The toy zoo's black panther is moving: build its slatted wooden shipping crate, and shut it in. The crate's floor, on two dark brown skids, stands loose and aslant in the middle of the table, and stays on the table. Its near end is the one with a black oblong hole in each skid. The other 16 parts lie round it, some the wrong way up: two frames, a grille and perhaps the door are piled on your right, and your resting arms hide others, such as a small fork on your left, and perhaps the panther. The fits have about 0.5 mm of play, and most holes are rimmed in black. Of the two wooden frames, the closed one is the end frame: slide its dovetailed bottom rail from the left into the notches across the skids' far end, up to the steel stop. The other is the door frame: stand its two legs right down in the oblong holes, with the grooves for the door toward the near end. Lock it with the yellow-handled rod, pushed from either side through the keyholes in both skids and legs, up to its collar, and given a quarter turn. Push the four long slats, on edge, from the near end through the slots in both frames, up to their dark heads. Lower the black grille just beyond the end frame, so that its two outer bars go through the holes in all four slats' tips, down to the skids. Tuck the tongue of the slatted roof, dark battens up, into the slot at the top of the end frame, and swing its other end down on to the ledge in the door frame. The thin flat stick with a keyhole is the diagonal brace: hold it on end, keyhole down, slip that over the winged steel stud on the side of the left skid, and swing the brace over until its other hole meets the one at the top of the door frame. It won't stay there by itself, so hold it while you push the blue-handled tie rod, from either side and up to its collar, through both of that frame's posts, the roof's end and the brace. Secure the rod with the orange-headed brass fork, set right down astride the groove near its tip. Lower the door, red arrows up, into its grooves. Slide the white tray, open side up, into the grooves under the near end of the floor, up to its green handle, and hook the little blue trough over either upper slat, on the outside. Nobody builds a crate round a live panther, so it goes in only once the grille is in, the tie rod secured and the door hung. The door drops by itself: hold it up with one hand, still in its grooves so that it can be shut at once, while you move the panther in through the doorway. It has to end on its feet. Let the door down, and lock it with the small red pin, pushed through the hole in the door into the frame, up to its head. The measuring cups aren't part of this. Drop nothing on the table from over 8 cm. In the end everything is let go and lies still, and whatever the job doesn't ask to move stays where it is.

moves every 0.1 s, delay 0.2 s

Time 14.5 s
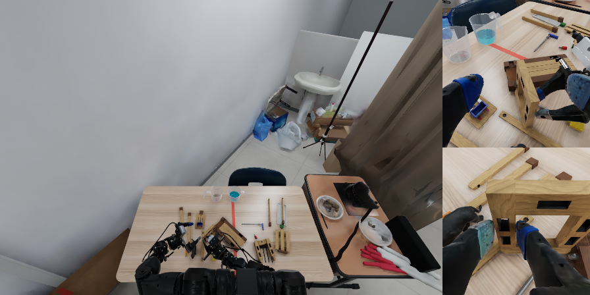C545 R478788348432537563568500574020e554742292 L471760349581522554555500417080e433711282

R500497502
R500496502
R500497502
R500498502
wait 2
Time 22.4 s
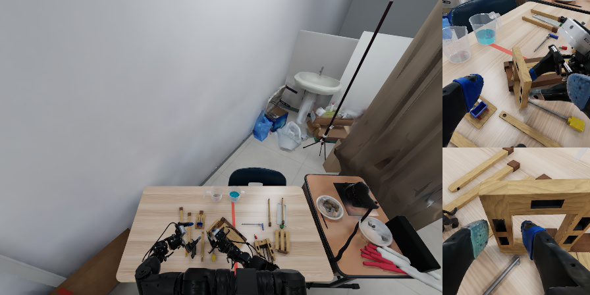C545 R485787355432536564568500573031e559741295 L471760349581522554555500417080e433711282

R510495490 L510539498486494515460
R519490481 L512548497483492519460
R537487477 L514552496481492519465
R547483478501498502500 L518551496482492518483
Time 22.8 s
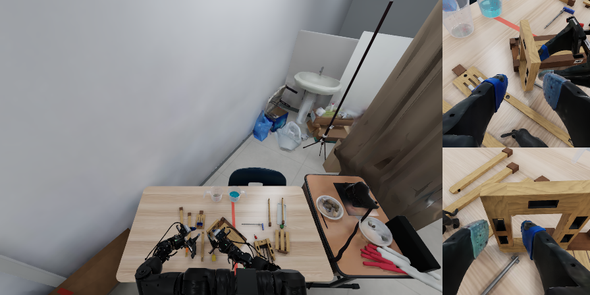C545 R489785353432535565569500572031e565741293 L471774351567548556564500423016e434713282

R557483483502498502500 L518545499485493516500
R559482487502498502500 L518538504488494513500
R561481490502499502500 L515527508493497507500
R562481491501499503500 L514518511497499502500
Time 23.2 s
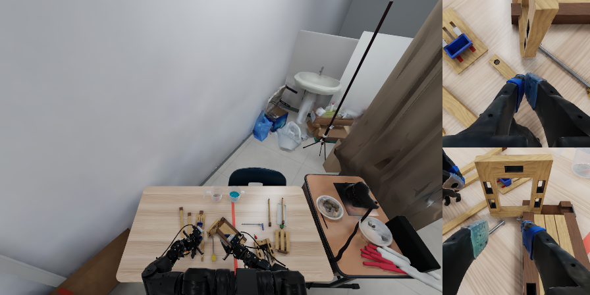C545 R510779346430533563567500574031e586737285 L477793350546575548572500431000e438720285

R562482490501498503500 L506509508
R562483491502498501500 L502504502
R562484490502499501500e529465483 L500502499
R562484490502499502500e523465485 L501501499
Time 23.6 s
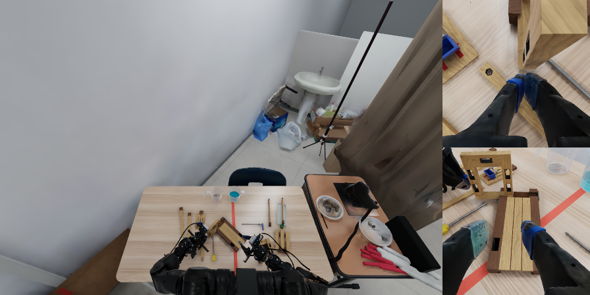C545 R536772342427529562565500576031e603724279 L480798353544576548574500432000e442725288

R563485490501499501500 L501501499
R565487492501499500500 L501501499
R561487492
R558489492501499500500
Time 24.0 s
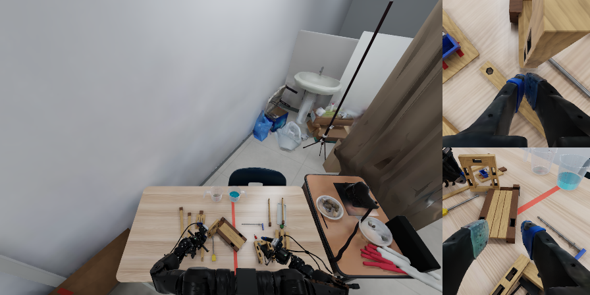C545 R560764338424524561563501578031e611711275 L480798353544576547574500432000e442725288

R544492493
R534496496
R516498497
R506501499
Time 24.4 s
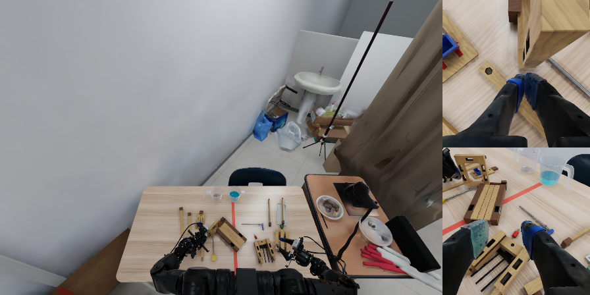C545 R578760336424522561562501578031e614704275 L480798352544577547574500432000e442725288

hold
hold
L504501503
L508501505
L511500508
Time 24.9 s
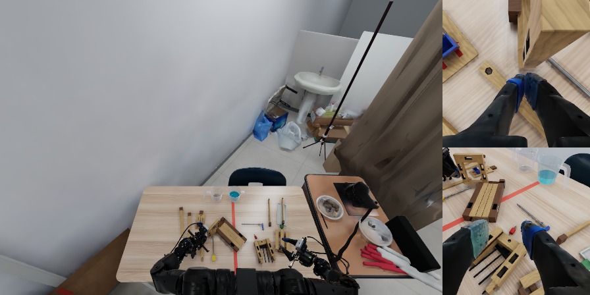C545 R580760336424523561563500578031e614703275 L480798353543577547573500432000e443725289

L511500510
L511499513
L512500514
L512500514
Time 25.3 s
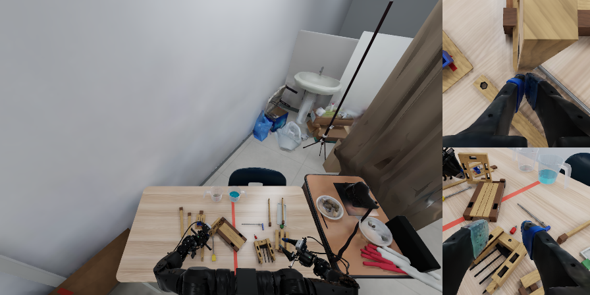C545 R580760335424523561563500578031e614703275 L485798356544577547573499432000e445727291

L512499513
L507499508
L506499507
L507499508
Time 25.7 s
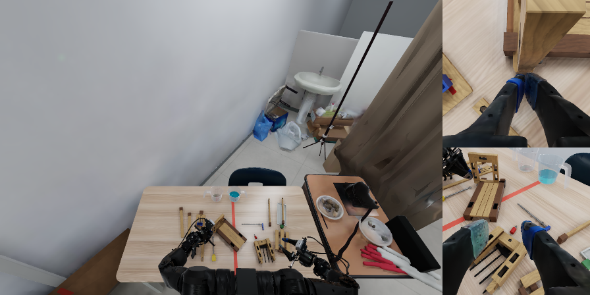C545 R580760335424523561563500578031e614703275 L488799360543577546573500432000e449729295

L508499508
L505499506
L502500503
L503500504
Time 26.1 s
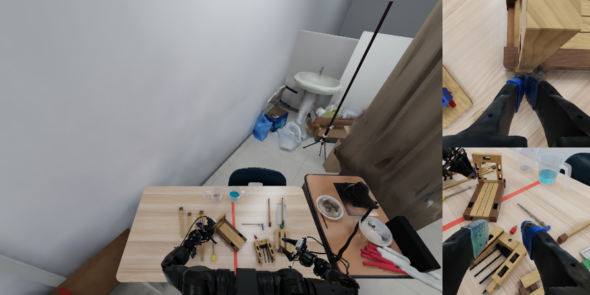C545 R580760335424523561563500578031e614703275 L491798363544577547574500432000e451730297

L505500505
L505499505
L503499503
L503498503
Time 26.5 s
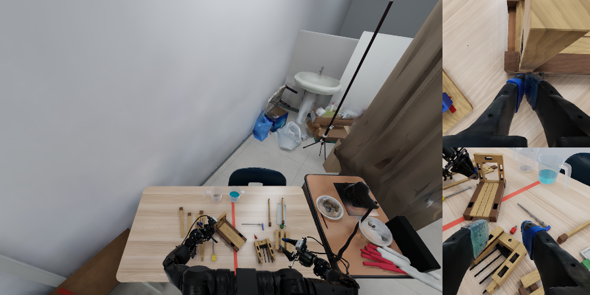C545 R580760335424523561563500578031e614703275 L491799364542578546574500432000e452730298

L503497502
L504497502
L503497502
L503497502
L503497502
L503497502
L502498502
L502498501
L502498501
L502499501
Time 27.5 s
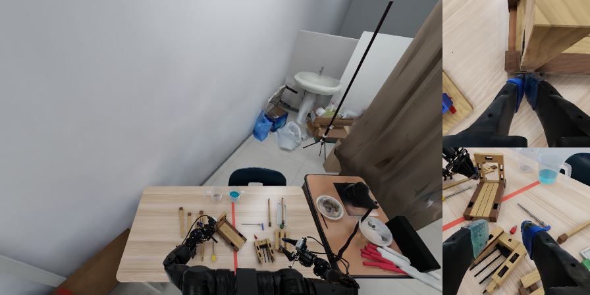C545 R580760335424523561563500578031e614703275 L491799365542578547574500432000e451730298

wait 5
R500505501494502496507 L496487496501501498540
R499511502487505492507 L491475491502502497540
R496514502480508488500 L479462485508504491540
R494518502476510485500 L466460478512506487540
R492518502475510485500 L456463471513507486536
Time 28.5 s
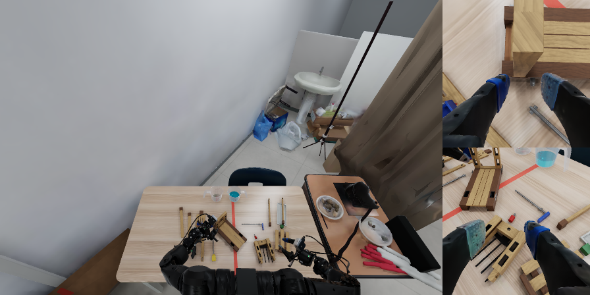C545 R581765336433543561569506572037e615699275 L493786364554566552570498429044e446726294

R491518502474510485500 L457462471515507484520
R492516505475511484500 L459465474514507485506
R491516506475511484500 L460470475511506487500
R488516507476511486500 L467479482508504492500
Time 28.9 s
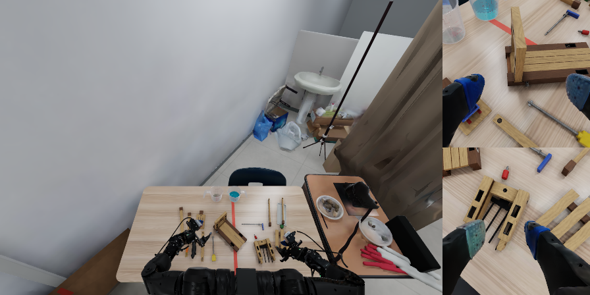C545 R581775336459579545583512555037e615698277 L480767355576534556560498420079e436716285

R489516508477511486500 L473489486505502496500
R491517508477511486500 L484499491
R493518507477511486500 L489507495498500504500
R493520505477510486500 L493509496498500505500
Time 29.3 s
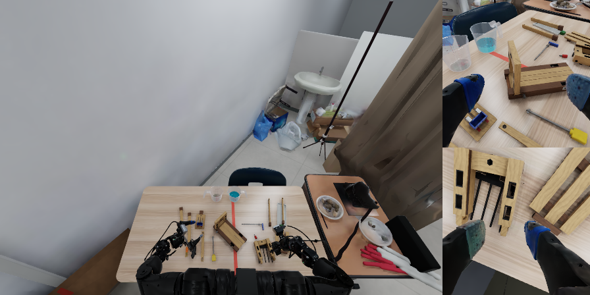C545 R578783337485598516593508536037e609711284 L472758351582516555556500417079e433712282

R494522505478509486500 L493508497498499504500
R496523504486506491500 L494508497498499504500e498493504
R498523502494503496500 L494508497498500504500e497492505
R502514500497501498500 L495505498498500503500
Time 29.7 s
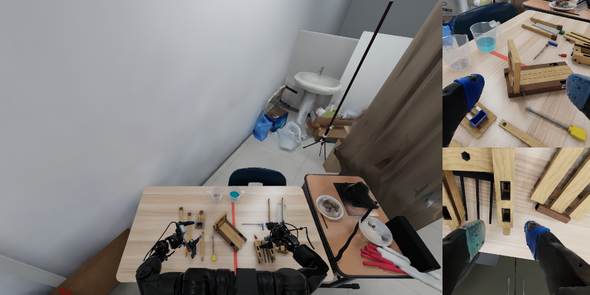C545 R575792338502599489597501523037e600722296 L472759350582518555556499417079e433712282

R500504500 L496501501
R498500502 L498501500
R498499502
R498499502 L499502499
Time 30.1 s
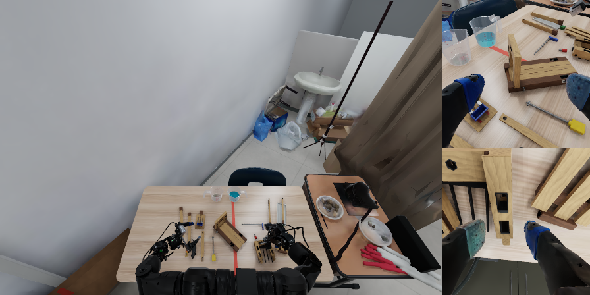C545 R577796338504599485598499521037e596725299 L471759350581520555556500417079e433710283

R499499502
hold
hold
hold
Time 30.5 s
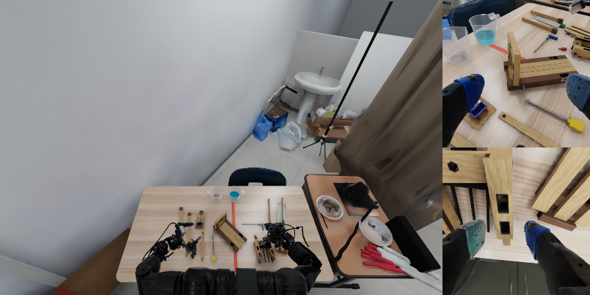C545 R577796338504599486598499522037e596725299 L471760349581521554556499417079e433710283

R499506500
R498511500
R499513499
R500511499
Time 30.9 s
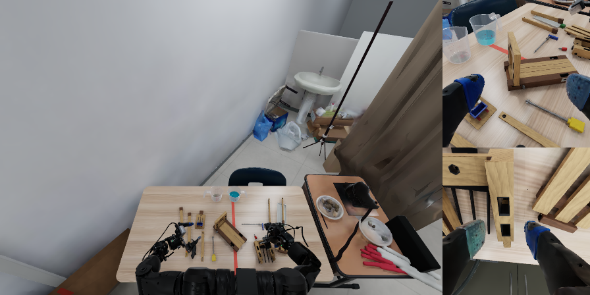C545 R576797339504599486598499522037e596725299 L471760349581521554556499417079e433710283

R501506498
R501506497
R501508497
R501510496
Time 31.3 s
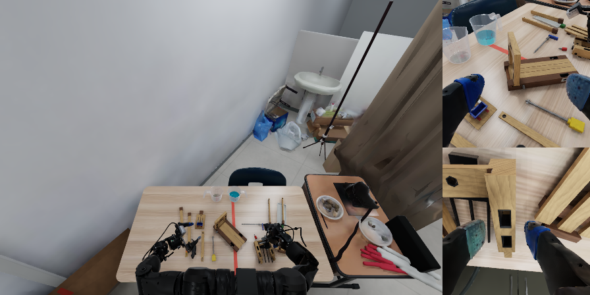C545 R576800339504599487598499522037e594726300 L471760349581521554556499417079e433710283

R501510496e499499503
R501507497e500498503
R502502499499500499463
R501499502501501500463
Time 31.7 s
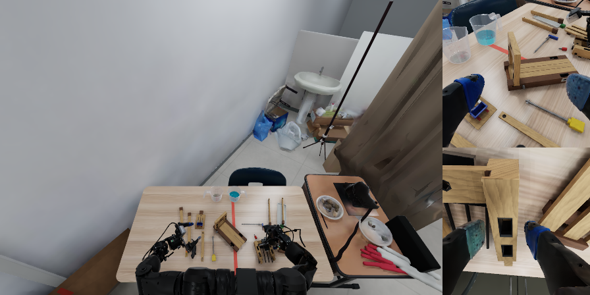C545 R576803337504599485597499523037e593727301 L471760349581521554556499417079e433710283

R500500500500501500478
R501500500500501500481
R501500500500501500481
R500500500500500500481
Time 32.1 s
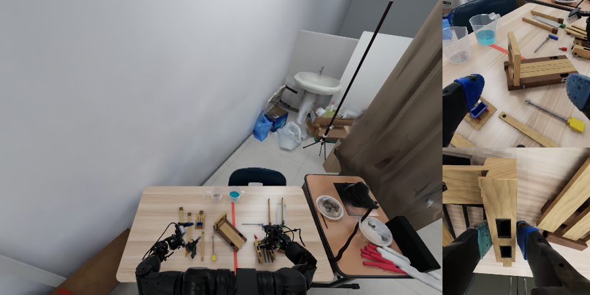C545 R576803338505599485598499522020e594726300 L471760349581521554556499417079e433710283

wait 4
R498487501502500501490
R497474502503499502490
R485471508514495508490
R474475514523492513490
R467481512526490515490
R466485511526490516490
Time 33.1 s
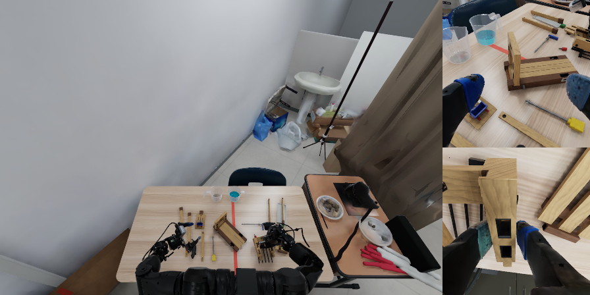C545 R570794342495600504596503528020e599723296 L471760349581521554556499417079e433710283

R467486512527490516490
R469487512527490515490
R469487511527490515490
R468488511526490515490
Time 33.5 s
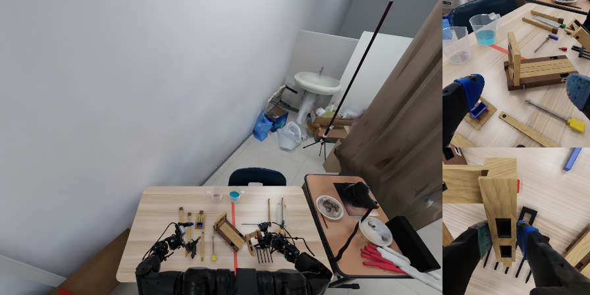C545 R556788348470587540589510544020e603723288 L471760349581521554556499417079e433710283

R469489511526491515490
R469490511525491515490
R471493509523491514490
R473495509522492513490
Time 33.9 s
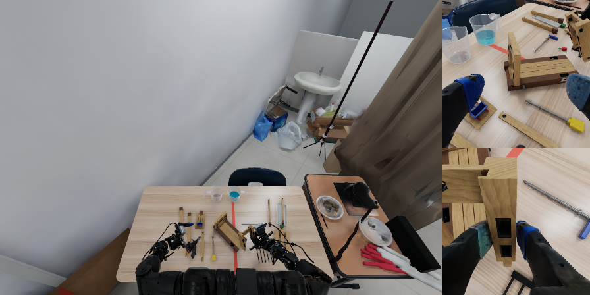C545 R544781354447556563580508560020e600726285 L471760349581521554556499417079e433710283

R476499508520493512490
R477501507518493511490
R486509506511496506490
R493518504505499503490
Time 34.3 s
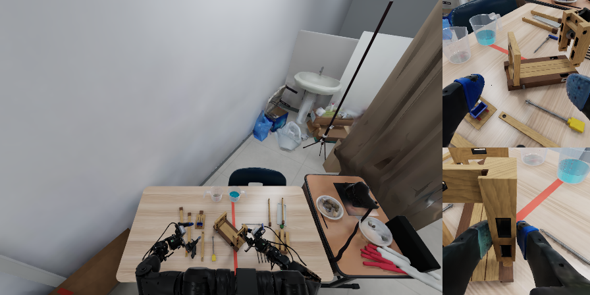C545 R533780357432524569571502570020e593733286 L471760349581521554556499417079e433710283

R498513502e485508503
R498505501
R501499502
hold
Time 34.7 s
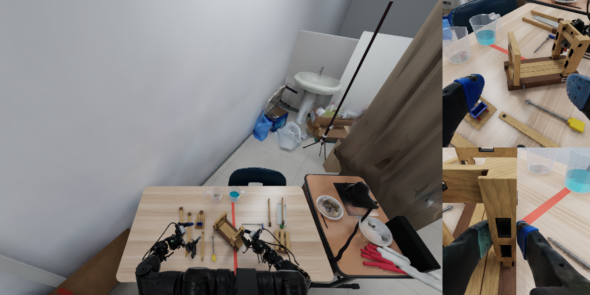C545 R532784358430520569570500571020e586737289 L471760349581521554556499417079e433710283

hold
R499500500
R499502499
hold
hold
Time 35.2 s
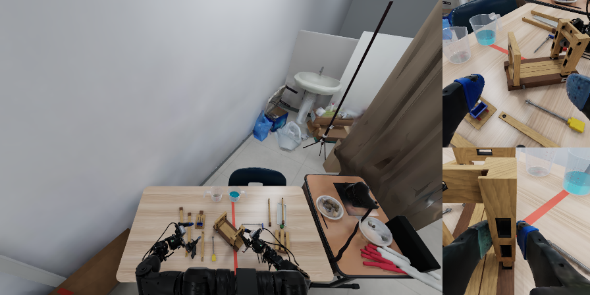C545 R531784358430519569570500571020e586737289 L471760349581521554556499417079e433710283

hold
hold
R500501500
R500502500
R500503499
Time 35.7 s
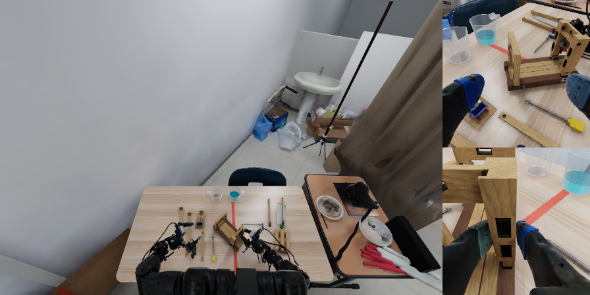C545 R531785358430519569570500571020e586737289 L471760349581521554556499417079e433710283

R499503499
R500503499
R500503499
R500505499
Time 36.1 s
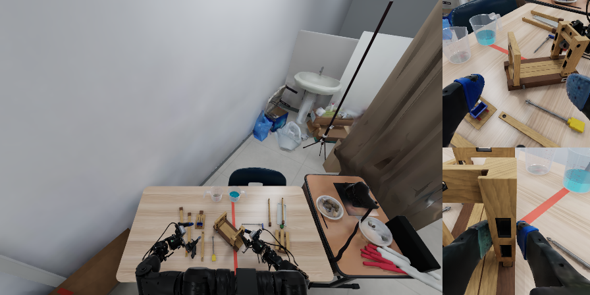C545 R532786358431519569571500571020e585737289 L471760349581521554556499417079e433710283

R500507499
R500509500
R499510500
R499510500499500497490
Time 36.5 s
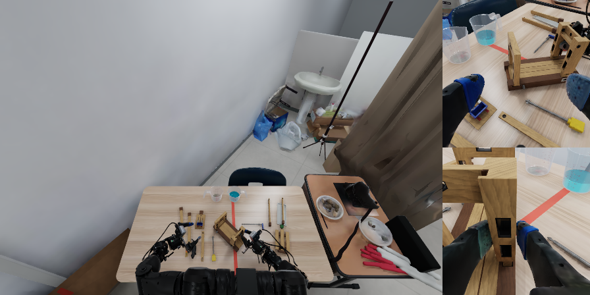C545 R532786358430517569571501571020e583738289 L471760349581521554556499417079e433710283

R500509499
R500510499
R500509500
R500506500
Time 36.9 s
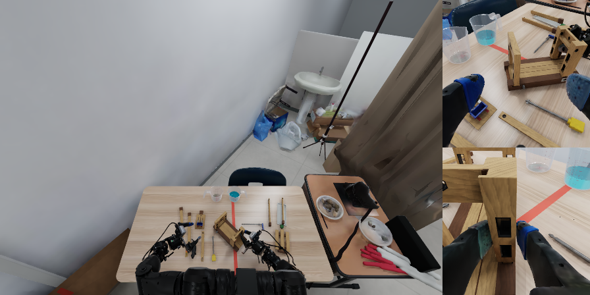C545 R531789358430517570571500571020e581739290 L471760349581521554556499417079e433710283

R500504499
R500503499
R500503499
R501503499
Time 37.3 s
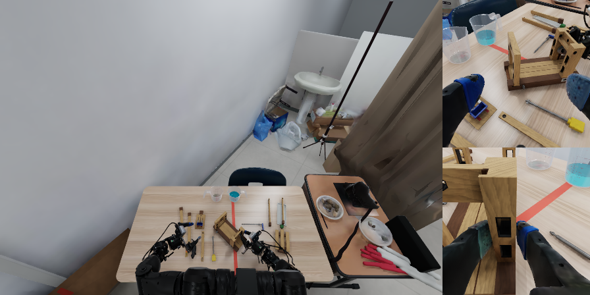C545 R531790358430518569571500571020e580739291 L471760349581521554556499417079e433710283

R501503499
R501502499
R500502499
R500502500
hold
R500500500500500500490
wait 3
R500500500500500500514
R500500500500500500511
R500499500500500500509
R500498501
R500498501
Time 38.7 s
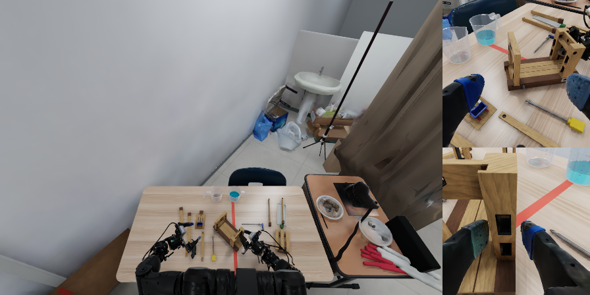C545 R531791358431520569571500571030e581739291 L471760349581521554556499417079e433710283

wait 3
R507497494
R512495489
R515497486
R512496490
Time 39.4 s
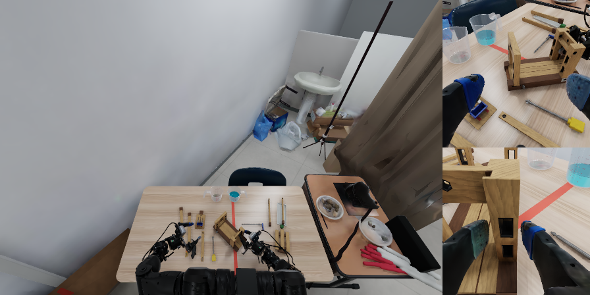C545 R533789356430519569570500572030e582738290 L471760349581521554556499417079e433710283

R508495493
R507495495
R506496495
R507496495
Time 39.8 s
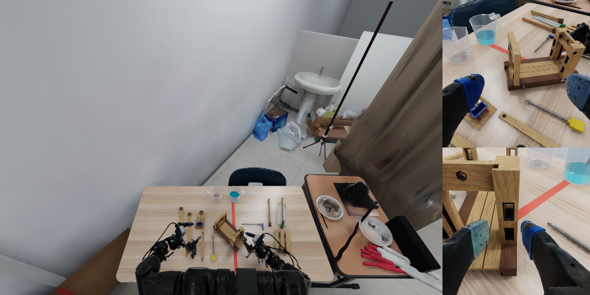C545 R536787353430519569570500572030e587737286 L471760349581521554556499417079e433710283

R506497495
R507497496
R505498497
R504499499
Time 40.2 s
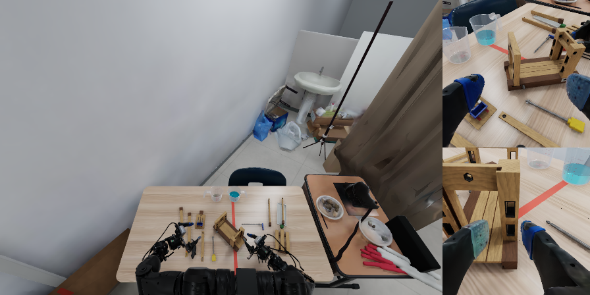C545 R538786351430519569570500572030e590736284 L471760349581521554556499417079e433710283

hold
hold
hold
hold
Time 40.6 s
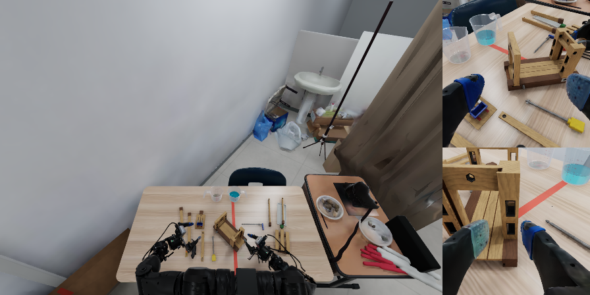C545 R538786350430519569570500571030e591735284 L471760349581521554556499417079e433710283

hold
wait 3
R509490494500500500540 L505507494498494502461
R518479488500499500540 L510513489495488504461
R536472484500498499535 L519524476490482505474
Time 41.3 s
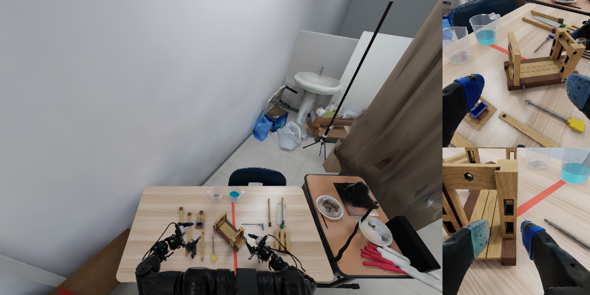C545 R540784349430519569570500571045e594733282 L470760350578521559560501420065e432709282

R546468482500496500516 L523528472488478506494
R553468482499496499506 L528531466486477506500
R554468482499496499500 L528530467486475506500
R551471483499495499500 L528530467486474505500
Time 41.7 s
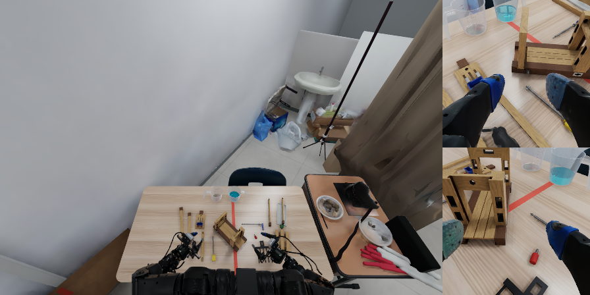C545 R558773343428521566568500573080e605721277 L476771342552538576582500443040e432708278

R549473485499496499500 L530530467487474504500
R538480489499497499500 L528530469487474505500
R529487491 L527531470487474505500
R514494495 L520530477489473505500
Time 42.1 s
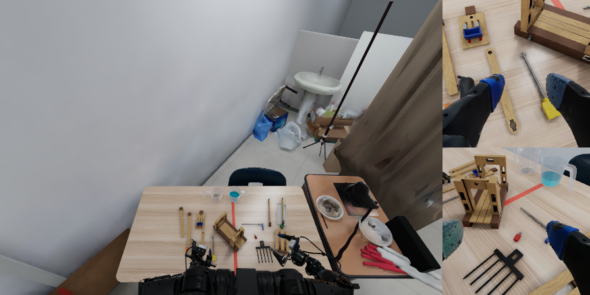C545 R577761337425522562564501577080e613707275 L485784329517556581597504477040e441720269

R505500497 L509534477488471506500e591530437
R501502498 L504532487491482503500
R500501499 L500526499496492500500
L495514504
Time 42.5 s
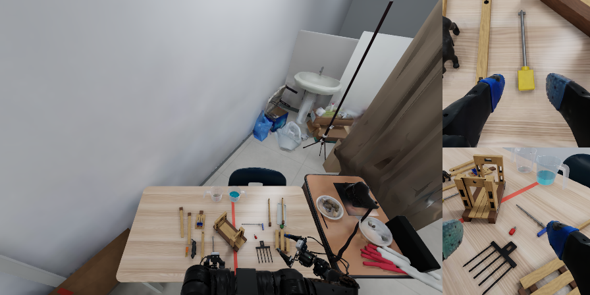C545 R580760336424522562563501577080e614703275 L494795322489566574599508507040e464735250

L498504503e510501497
Le508499495
L499501498
L500501497
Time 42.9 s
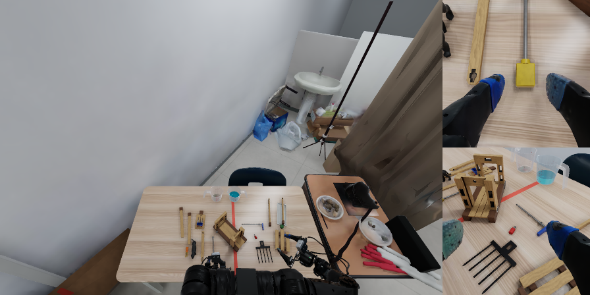C545 R580760336424522562563501577080e614703275 L492797324486565575599510510040e470736249

L501501498
hold
hold
hold
